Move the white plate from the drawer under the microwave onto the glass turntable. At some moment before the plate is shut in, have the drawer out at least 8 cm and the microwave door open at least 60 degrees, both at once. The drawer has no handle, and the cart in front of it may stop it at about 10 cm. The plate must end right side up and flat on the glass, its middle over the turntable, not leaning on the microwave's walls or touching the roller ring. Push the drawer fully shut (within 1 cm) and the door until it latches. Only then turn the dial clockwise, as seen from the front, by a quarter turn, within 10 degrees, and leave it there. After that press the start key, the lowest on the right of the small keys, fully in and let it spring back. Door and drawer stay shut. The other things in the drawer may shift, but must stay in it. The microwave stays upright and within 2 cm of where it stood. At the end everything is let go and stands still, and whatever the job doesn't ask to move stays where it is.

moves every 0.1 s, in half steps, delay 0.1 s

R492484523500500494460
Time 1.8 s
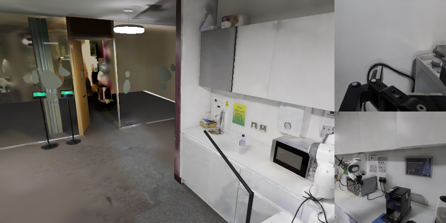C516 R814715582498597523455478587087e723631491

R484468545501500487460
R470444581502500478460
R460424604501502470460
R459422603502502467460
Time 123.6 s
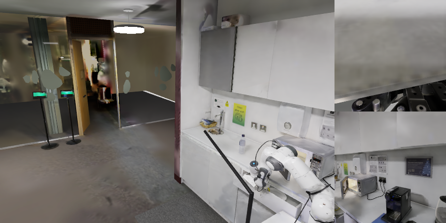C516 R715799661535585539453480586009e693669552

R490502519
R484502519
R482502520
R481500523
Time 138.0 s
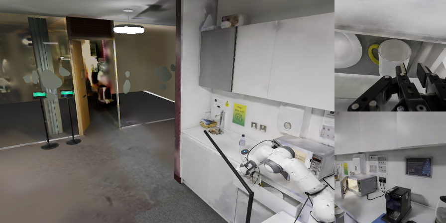C516 R698781668535589531436498577024e686668546

hold
hold
hold
R498474494499502498476
R497446486500504496476
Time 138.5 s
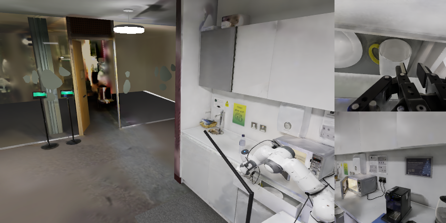C516 R699781668535588531436499577022e686668545

R498412475501506493479
R496388463503508492488
R511376448504510494500
R527374439504510494500
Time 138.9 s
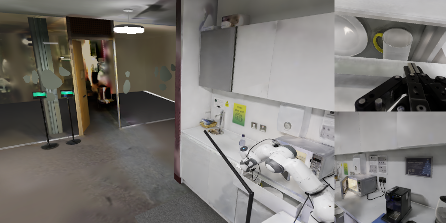C516 R699769667541586531439500579000e685663540

R552380432503508497500
R568386427503506497500
R577392424501506497500
R576394422502504499500
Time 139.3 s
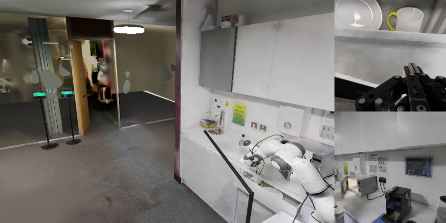C516 R708748660547582532442501582000e689652529

R570398422501504502500
R566402424501502502500
R558410429501502502500
R551418434e563454421
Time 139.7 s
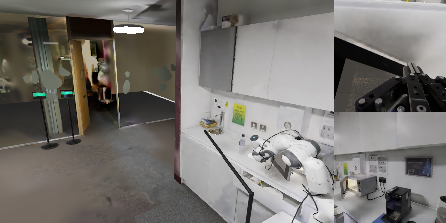C516 R722730650552579533445501584000e699641517

R553416438501502502500e528474415
R558404440503502497500
R566390445504500494500
R573376445507500491500
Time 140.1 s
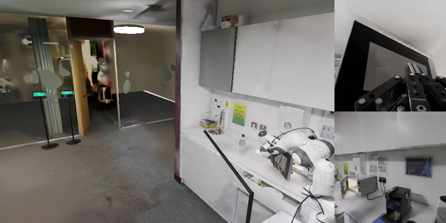C516 R733718641551580531448500585000e707636506

R586372452508500488500
R594372456508498488500
R590392466506498489500
R585414475505498491500e466514464
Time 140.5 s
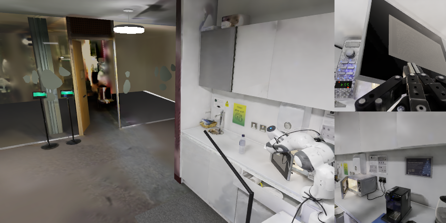C516 R746705636554578532450500586000e706635497

R575430483504496494500e471512477
R575456487504494494500
R581474491505494496500
R566484497505494496500
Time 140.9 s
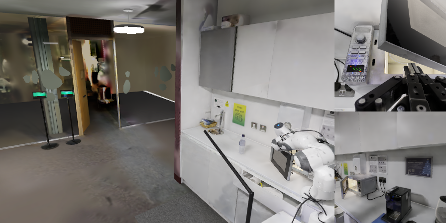C516 R762696632557576531451501587000e705636495

R546504501505494496500
R526520505505492496500
R499528509505492496500
R481528512505492496500
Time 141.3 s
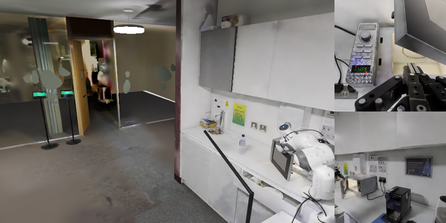C516 R770699630557576530452501588000e705636496

R460512514506494493500
R448498516509496494500
R430488519509496494500
R415484519509498494500
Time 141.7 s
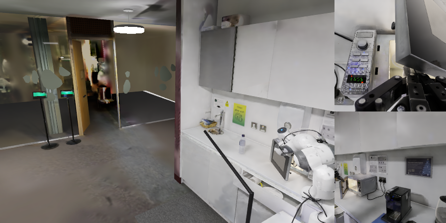C516 R765706631556577531450502586000e705636496

R431478515507498495500
R422476516507498495500
R415476519505500496500e458520493
R405476521e458520497
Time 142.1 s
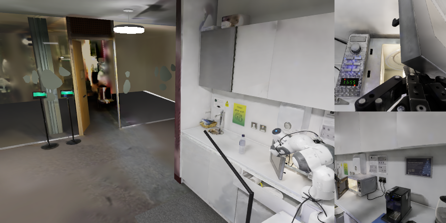C516 R755707633556576533449501586000e702637496

R397476528
R399476534
R404476539
R407476546
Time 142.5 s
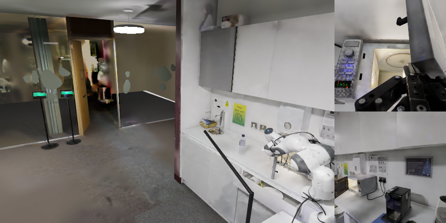C516 R742706636557575533448502586000e699638497

R408478554
R407480559
R408482565
R408482571e482516561
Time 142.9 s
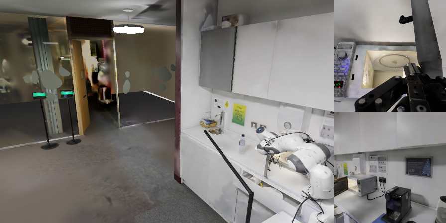C516 R729706641559574533449502586000e696640501

R427482560e482516552
R428482563
R425484567
R441490547
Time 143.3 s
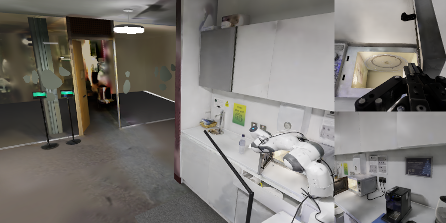C516 R720705648559574534449502586000e695641508

R460494525500498506500
R494500485
R515506457499498507500
R521508446499498507500
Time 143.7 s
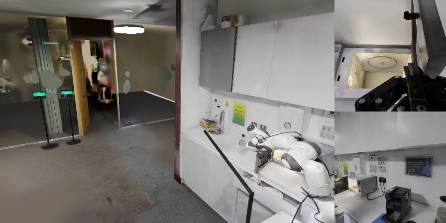C516 R717705650558574533449501586000e694642510

R520524438497496510534
R520536438497494510534
R521546435497492510531
R511534457501492508523
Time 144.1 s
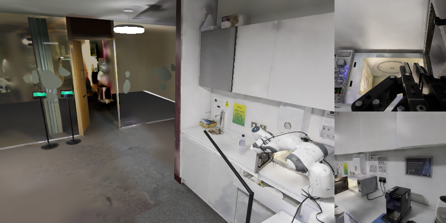C516 R723709640557577530451502587015e697639503

R501540461499492509514
R497548460500492511506
R497556454500492511500e478510457
R495540467501492508500e476512462
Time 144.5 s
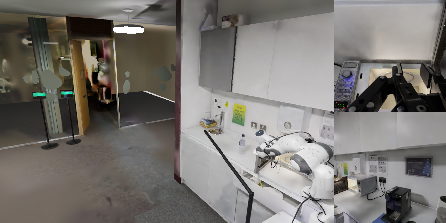C516 R725718632552581528451502587034e699638498

R499540466500492506500
R498542464502492506500
R500550457501492508500
R498534468502492506500
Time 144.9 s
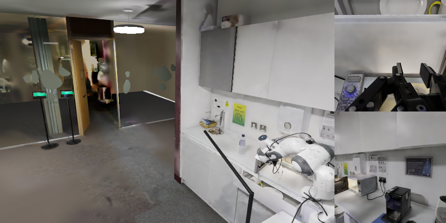C516 R726728625548584525451502587034e699638495

R500536468502494506500
R499540466503494507500
R501550459504494509500
R501534470503494507500
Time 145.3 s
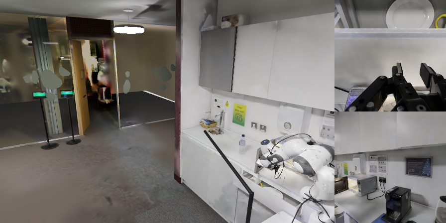C516 R726738618545587523451503587034e700638493

R501538471503492507500
R501544476503492507500
R500552474504494509500e486506493
R499562481502494510500e491504510
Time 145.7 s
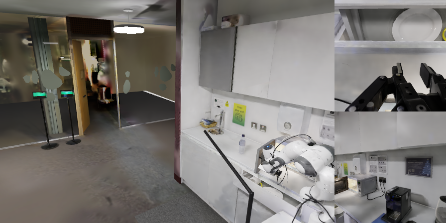C516 R727747612542588521450503587034e701638492

R499562492501494508500
R499556503503494507500
R499534513505496507500
R499528518505496507500
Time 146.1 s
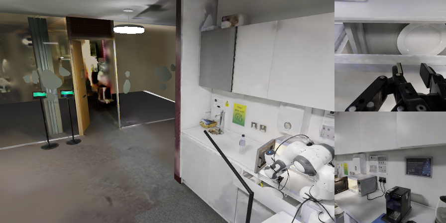C516 R728758607539590519449503586034e701637495

R497522520506496504500
R497522520506496504500
R499518520505498502500
R500514522505498502500
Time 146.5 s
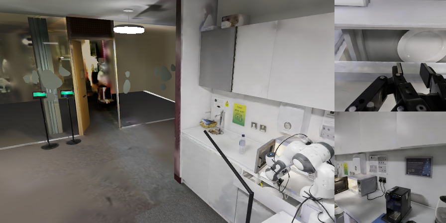C516 R728763606536591518449503586034e702637499

R498512522507498501500
R499510524507498501500
R498510522507498501500
R500508522507498501500
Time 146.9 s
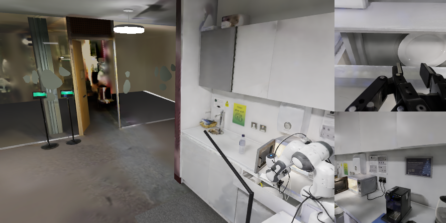C516 R728766606535592518448503586034e703637502

R500502522507498501500
R498498522509498501500
R498494522508500499500
R497492520508500499500
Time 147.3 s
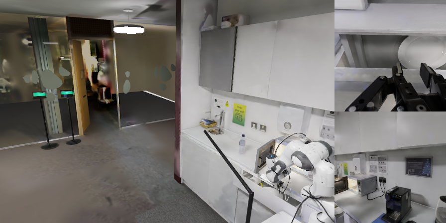C516 R729768606534592518448503586034e704637504

R498492522508498499500
R500490522508498499500
R501490519506498498500
R503492514
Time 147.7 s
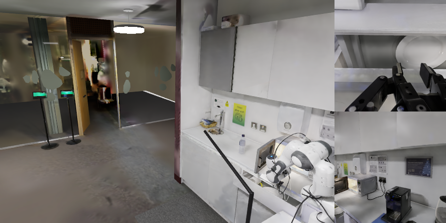C516 R728768607534592519448501585034e703637504

R502492510
R503492507
R501494504
R503496501
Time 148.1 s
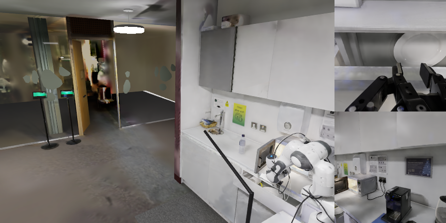C516 R728767609534592521448500585034e703637505

hold
hold
hold
hold
